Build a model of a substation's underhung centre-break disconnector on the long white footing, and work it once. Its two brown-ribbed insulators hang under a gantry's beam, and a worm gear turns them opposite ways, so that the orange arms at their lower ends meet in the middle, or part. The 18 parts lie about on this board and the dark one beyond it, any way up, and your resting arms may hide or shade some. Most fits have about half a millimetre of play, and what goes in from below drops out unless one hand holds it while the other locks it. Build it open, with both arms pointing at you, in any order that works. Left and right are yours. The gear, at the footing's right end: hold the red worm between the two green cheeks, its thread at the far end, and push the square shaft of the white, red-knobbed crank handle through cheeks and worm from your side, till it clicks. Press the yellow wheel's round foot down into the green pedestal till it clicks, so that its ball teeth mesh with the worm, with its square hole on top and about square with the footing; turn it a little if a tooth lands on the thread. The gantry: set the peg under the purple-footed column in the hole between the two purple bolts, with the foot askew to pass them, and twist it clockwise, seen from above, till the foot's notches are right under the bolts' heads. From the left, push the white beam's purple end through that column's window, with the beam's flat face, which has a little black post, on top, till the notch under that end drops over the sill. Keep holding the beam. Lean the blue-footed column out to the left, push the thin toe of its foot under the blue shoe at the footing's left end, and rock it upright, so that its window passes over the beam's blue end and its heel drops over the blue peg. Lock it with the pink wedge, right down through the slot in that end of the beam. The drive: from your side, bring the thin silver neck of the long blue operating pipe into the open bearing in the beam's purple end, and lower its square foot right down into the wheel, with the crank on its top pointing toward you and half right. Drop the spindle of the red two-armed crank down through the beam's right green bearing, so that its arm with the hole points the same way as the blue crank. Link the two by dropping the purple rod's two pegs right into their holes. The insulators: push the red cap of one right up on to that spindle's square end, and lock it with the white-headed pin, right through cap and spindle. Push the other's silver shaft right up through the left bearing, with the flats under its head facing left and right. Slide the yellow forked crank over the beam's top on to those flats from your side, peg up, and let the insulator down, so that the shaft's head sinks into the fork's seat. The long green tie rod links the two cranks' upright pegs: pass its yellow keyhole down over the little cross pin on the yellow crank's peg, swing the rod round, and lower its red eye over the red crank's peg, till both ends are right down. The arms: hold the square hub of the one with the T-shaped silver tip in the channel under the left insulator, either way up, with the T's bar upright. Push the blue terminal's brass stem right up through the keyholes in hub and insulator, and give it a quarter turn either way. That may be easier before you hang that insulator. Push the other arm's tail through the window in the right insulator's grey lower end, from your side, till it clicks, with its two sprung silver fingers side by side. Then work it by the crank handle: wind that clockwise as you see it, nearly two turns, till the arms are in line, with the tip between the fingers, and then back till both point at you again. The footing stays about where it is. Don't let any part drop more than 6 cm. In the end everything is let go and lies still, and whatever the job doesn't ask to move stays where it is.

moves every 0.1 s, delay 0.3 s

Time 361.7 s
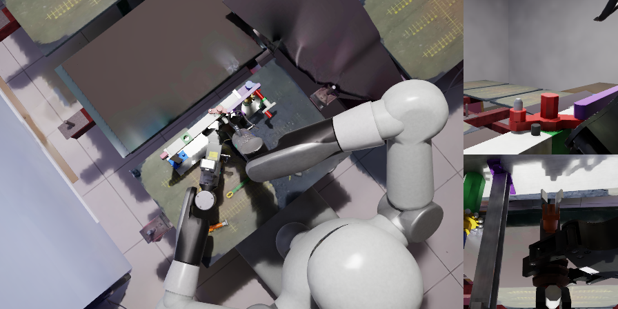C586 R497785299468582547418500443012e587695284 L493793305517498599598497483049e463780165

R497501505
R498500503
R499500502e500504504
R499500502e500504504
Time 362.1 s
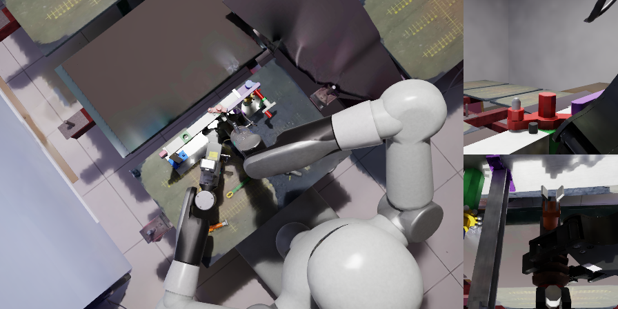C586 R496785301468582547418500443012e587696285 L493793305517498599598497483049e463780165

R499501501
hold
hold
hold
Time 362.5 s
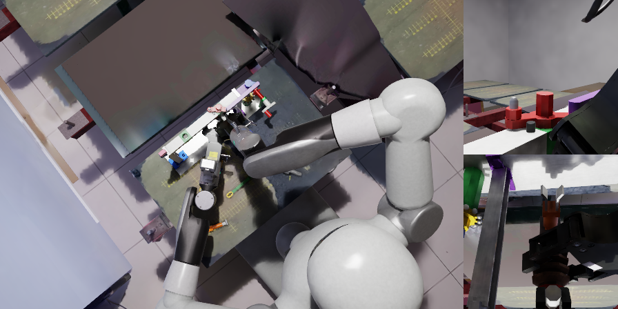C586 R496785301468582547418501443012e587697285 L493793305517498599598497483049e463780165

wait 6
R499500502500500500514
R499500502500500500508
R499501501500500501505
hold
hold
hold
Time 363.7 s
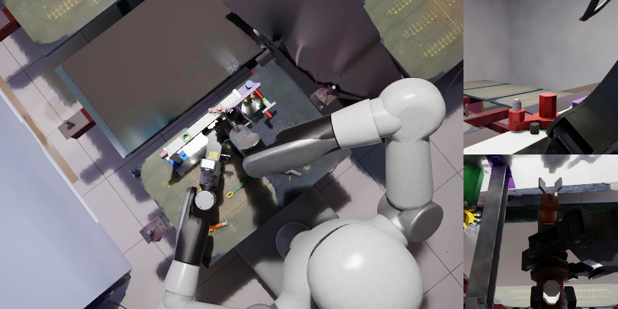C586 R495784301467582547418500443020e587697285 L493793305517498599598497483049e463780165

R503495496 L498501488
R506489493 L496502476
R507483490 L494501468496500501479
R507482490 L494498466493500502479
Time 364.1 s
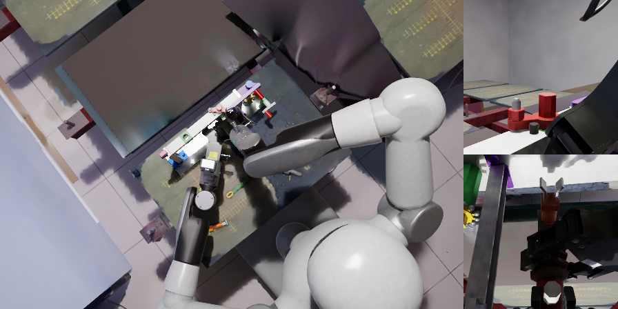C586 R495784301468582547418500443020e588696285 L492793304517498599598497483049e462779162

R504489494 L494497464488501504486
R501496498 L494499463483502505500
Re498495494 L495494479491501504500
Re498494493 L496496480492501504500
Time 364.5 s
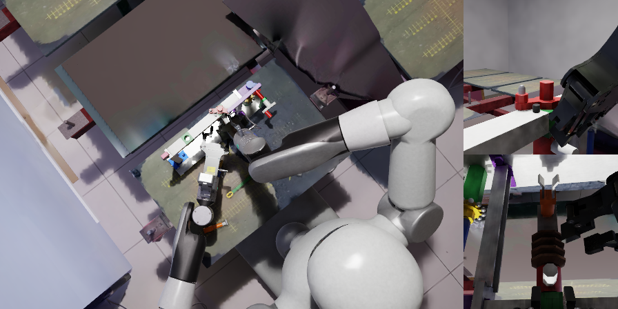C586 R498779298467582547418499443019e590694284 L491795290518510598598497483029e460773151

L497505471485502504500
L496500479490502503500
L496501481491501503500
L496509473486502504500
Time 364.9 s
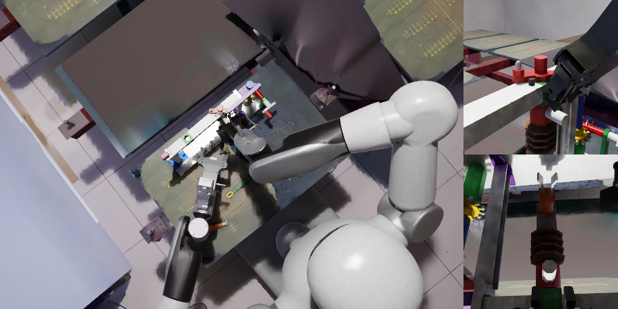C586 R498778298467582547418499443019e590693283 L489797278519531593598498481029e457764142

L496504479490501504500
L496505480491501504500
L497512474487502504500
L496509479489501503500
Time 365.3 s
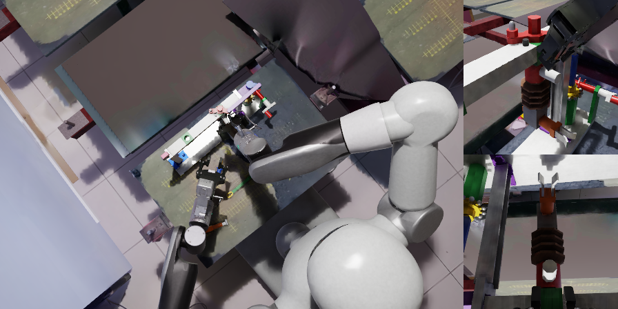C586 R498778298467582547418500443019e590692283 L487800269519546587598500479029e456757137

L497511480490501503500
L497516475488502504500
L497514478489502503500
L497515479489501503500
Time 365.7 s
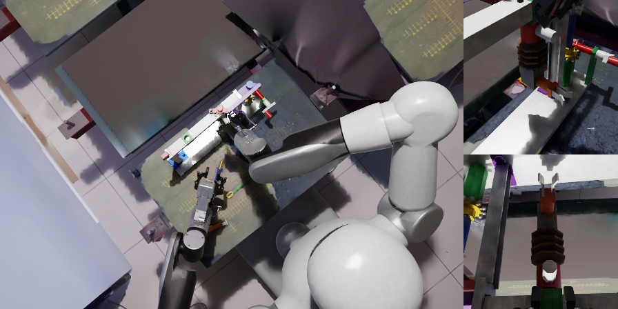C586 R498778298467582547418500443019e590692283 L486806260518561577597500478029e457754133

L497520477488501503500
L498520478489502503500
L498518482491502502500
L498514487493501502500
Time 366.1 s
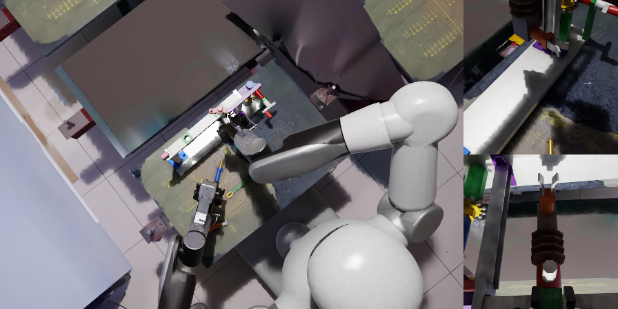C586 R498778298467582547418500443019e590692283 L485815249516575564597500476029e457752132

L497512490495500502500
L498509493496501501500
L499508494496501501500
L500506496
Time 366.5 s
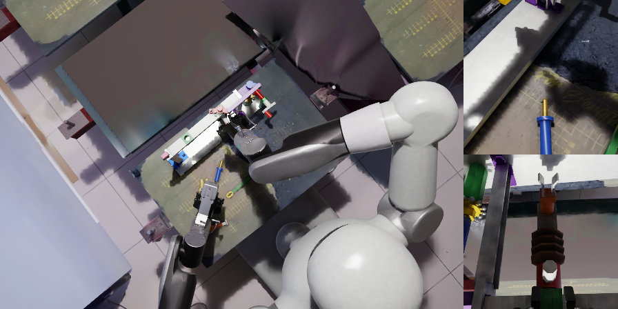C586 R498778298467582547418500443019e590692283 L484821243515582555597500474029e457752132

L500505497498500501500
L500506496
L500505496498501500500
L499506496498501501500
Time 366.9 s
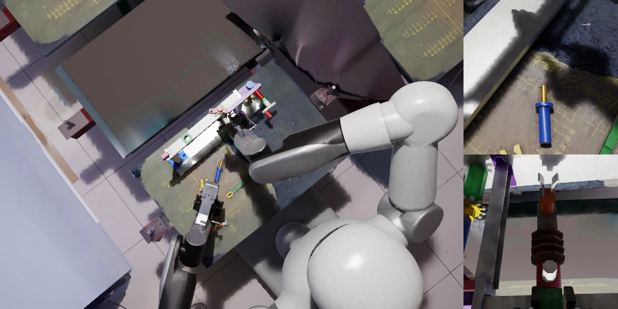C586 R498778298467582547418500443019e590692283 L484824240514585551596500474029e457752133

L499503498
hold
hold
hold
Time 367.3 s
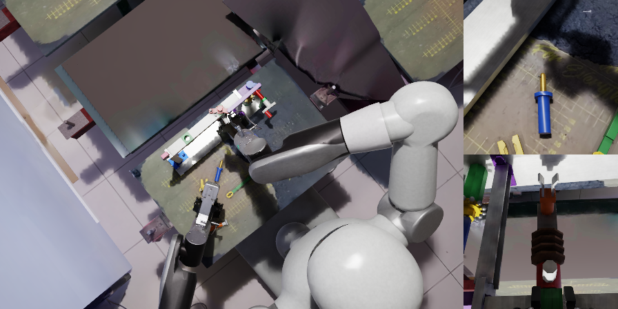C586 R498778298467582547418500443019e590692283 L483827239513586549596500473029e457753133

hold
L505501514
L509502529499500500500
L510500531
L508499530
L506502527
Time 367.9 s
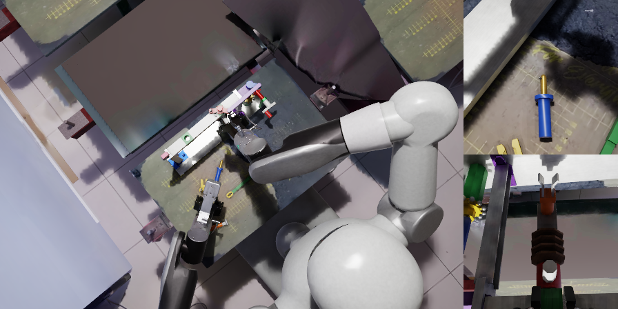C586 R498778298467582547418500443019e590692283 L485828243513587547596500473029e456756138

L507501525
L505500520e497500521
L503499512e496494513
L500503507
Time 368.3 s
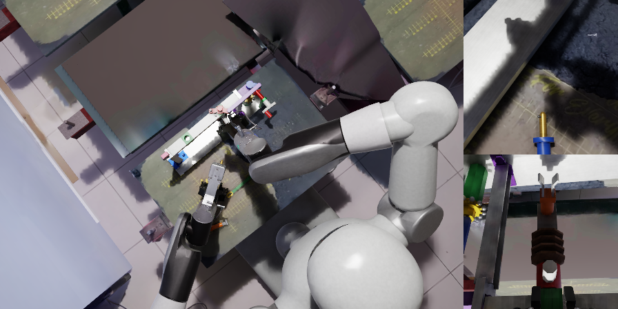C586 R498778298467582547418500443019e590692283 L488829254513587547596500473029e454761148

L500506506
L501507506
L501505504
L501505503e498495505
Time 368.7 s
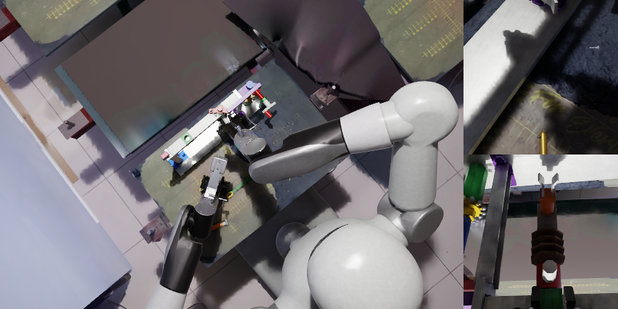C586 R498778298467582547418500443019e590692283 L489830257513587548596500473029e454761153

L501505504e497494506
L499504505
L500504504
L500503503
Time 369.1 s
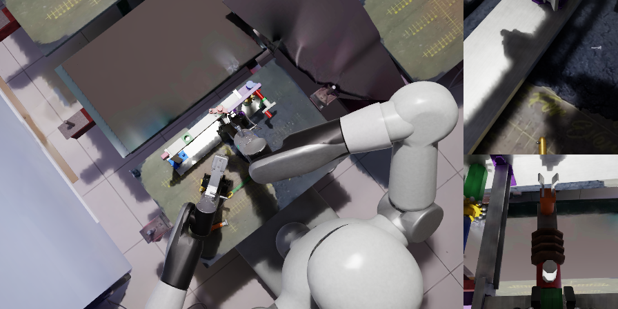C586 R498778298467582547418500443019e590692283 L490833259514587548596500473029e454762155

L500502502
L500501501500500499472
L501501501500500499472
L500500501500500500483
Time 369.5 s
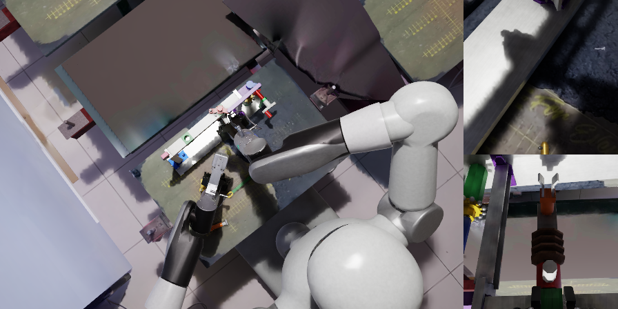C586 R498778298467582547418500443019e590692283 L489834260513587548596500473029e453761157

L500500501500500500488
L499500501500500500488
L499500500500499500488
hold
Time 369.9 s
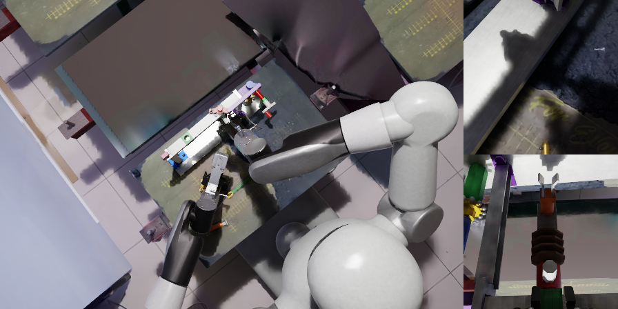C586 R498778298467582547418500443019e590692283 L490834260514587548596499473014e453761157

Le499496501
Le498496501
hold
hold
hold
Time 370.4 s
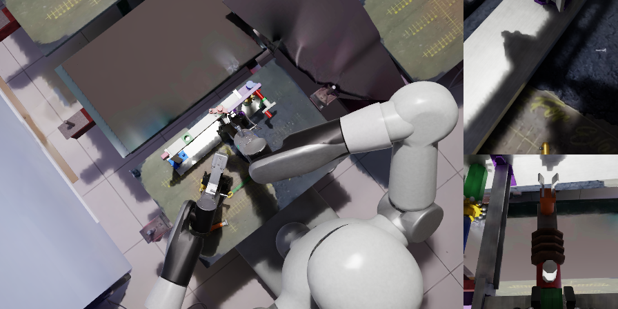C586 R498778298467582547418500443019e591692283 L490834260514587548596500473014e453761157

R508499487500494499508
R515498473500488499508
R514496473500488500506
R515495474500488500500
R516496471500486500500
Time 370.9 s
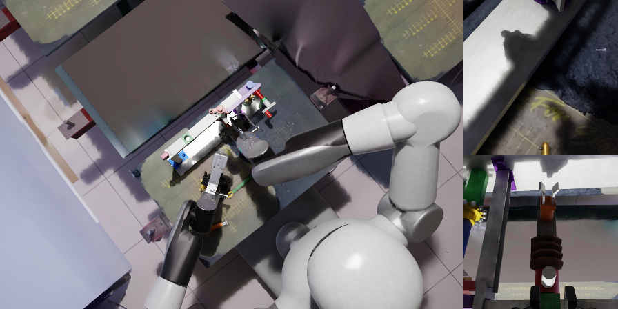C586 R501779292465583544423501436026e594691283 L490834260514587548596499474014e453760157

R514496474500488501500
R511501473500488501500
R509507469500485500500e510506507
R508508475500488499500e506507508
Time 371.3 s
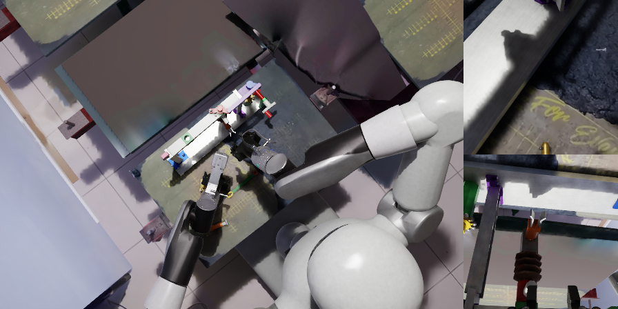C586 R507778281458583537436501424027e601690283 L490834260514587548596499474014e453760157

R503515476499490500500
R498521474499488500500
R498525472499487499500
R498525473499487499500
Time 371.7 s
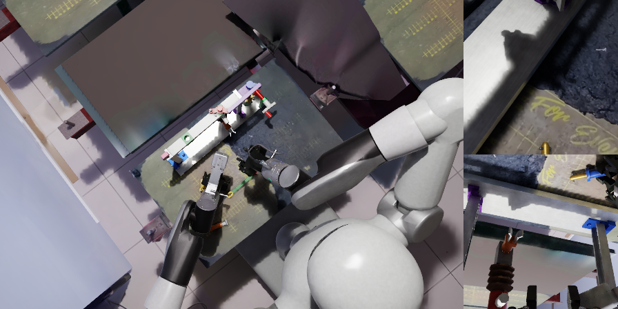C586 R509781270451582529450501413027e603691285 L490834260514587548596499474014e453760157

R498526472499487499500
R499525473499488499500
R499526473500488499500
R499526472500487499500
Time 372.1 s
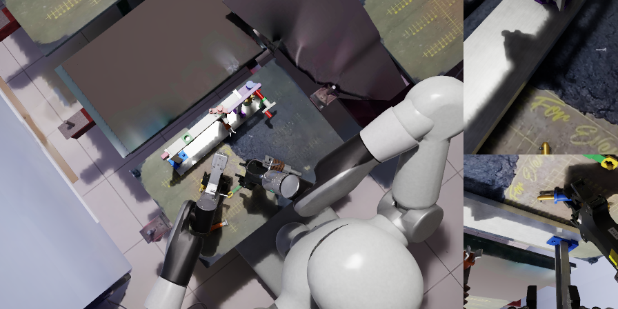C586 R508790259447583519468501405027e597694286 L490834260514587548596499474014e453760157

R499526472499487498500e478515504
R499525473499488498500e478517504
R498526471499487499500
R498525472499488499500
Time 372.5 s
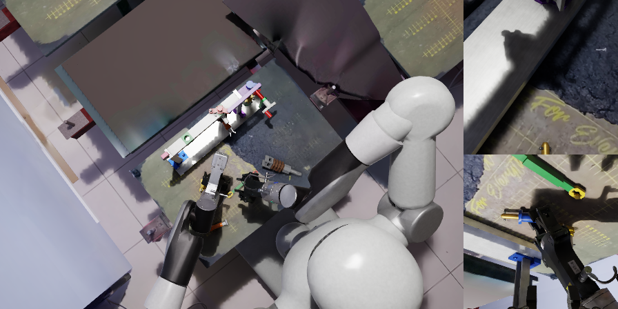C586 R507800248445583509486502401027e589697286 L490834260514587548596499474014e453760157

R498526473499488499500
R497525472499487499500
R499525473499488499500
R493520472500488499500
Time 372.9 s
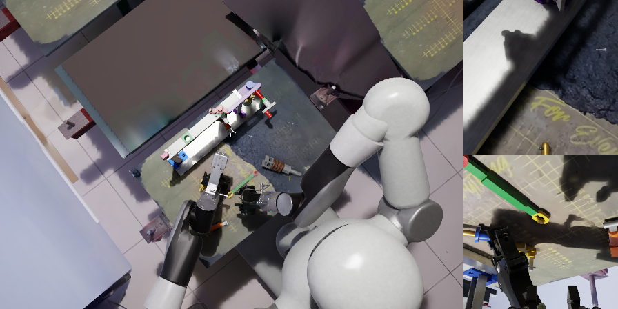C586 R505809237445583498505501400027e579703286 L490834260514587548596499474014e453760157

R488516471500488499500e478524499
R486512474500489500500e483526502
R485504480498493499500
R484496486499496500500
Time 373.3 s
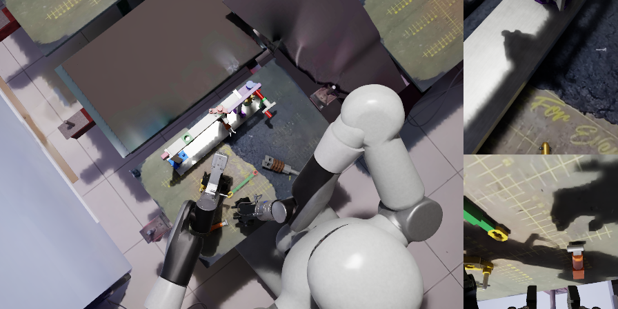C586 R503817226447584489523502403027e571708284 L490834260514587548596499474014e453760157

R484492491499498501500
R488494493e498514505
R489495495500499500500e500517508
R492497494
